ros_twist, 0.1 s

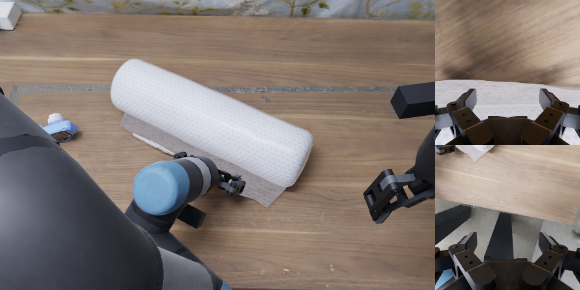R 325 -248 297, -3 1 -100, 18 -98 -1, 85. L 534 1 15, 54 -30 -79, 48 88 0, 85. Camera 109 -3 790, 53 1 -85, 1 -100 0

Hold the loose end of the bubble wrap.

right_twist: {linear: {x: -0.001, y: -0.002, z: 0.004}, angular: {x: 0.05, y: -0.04, z: 0.30}}
right_gripper: {position: 0.085}
left_twist: {linear: {x: -0.003, y: 0.000, z: -0.010}, angular: {x: 0.00, y: 0.00, z: 0.00}}
left_gripper: {position: 0.085}
